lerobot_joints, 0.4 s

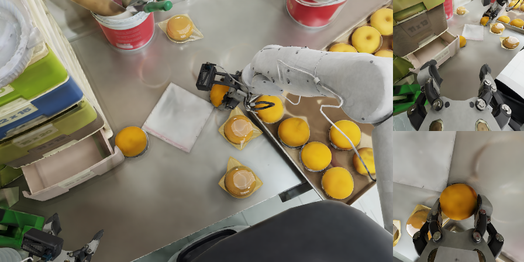R joints -162 71 106 -69 24 -19 7, 526 -217 14, 27 32 -91, 77 -64 0, 78. L joints 125 -55 -111 -127 52 -36 -19, 329 247 178, 68 -62 -40, -67 -74 -1, 91. Camera 197 23 1001, 26 -12 -96, -42 -91 0
{"right_j1.pos": -161.9, "right_j2.pos": 70.5, "right_j3.pos": 106.4, "right_j4.pos": -68.8, "right_j5.pos": 24.0, "right_j6.pos": -19.4, "right_j7.pos": 7.0, "right_grip.pos": 65, "left_j1.pos": 125.1, "left_j2.pos": -55.1, "left_j3.pos": -110.7, "left_j4.pos": -126.8, "left_j5.pos": 52.5, "left_j6.pos": -36.5, "left_j7.pos": -19.4, "left_grip.pos": 76}

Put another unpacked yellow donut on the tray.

{"right_j1.pos": -160.3, "right_j2.pos": 70.1, "right_j3.pos": 106.4, "right_j4.pos": -70.3, "right_j5.pos": 24.1, "right_j6.pos": -19.3, "right_j7.pos": 7.4, "right_grip.pos": 61, "left_j1.pos": 125.1, "left_j2.pos": -55.1, "left_j3.pos": -110.7, "left_j4.pos": -126.8, "left_j5.pos": 52.5, "left_j6.pos": -36.5, "left_j7.pos": -19.4, "left_grip.pos": 76}
